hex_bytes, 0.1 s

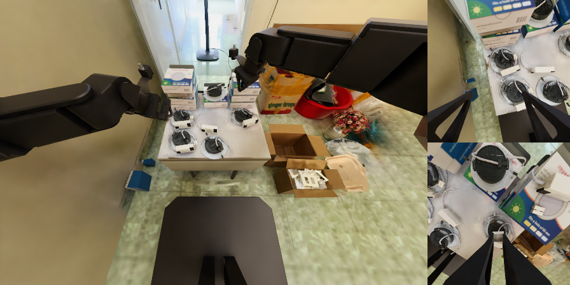R 116 318 450, -15 97 18, 76 0 65, 15. L -199 313 311, 10 87 49, 98 1 -21, 93. Base. Camera 463, 0 86 51, 100 0 0

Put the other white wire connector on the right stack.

80C8D18117E27F7880E668008008008008008000D4800800800
